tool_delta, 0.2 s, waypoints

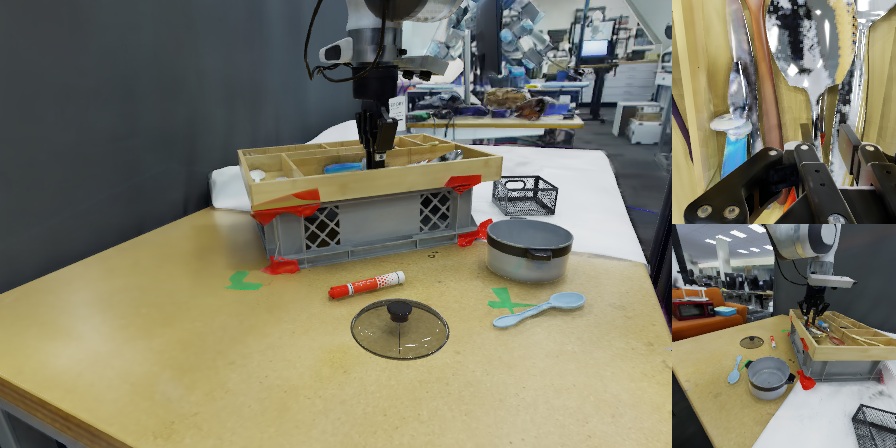R 63 164 728, 1 100 1, 28 1 -96, 26. Camera 312, -1 35 94, 100 4 0

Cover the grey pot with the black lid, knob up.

R499503498498499500501
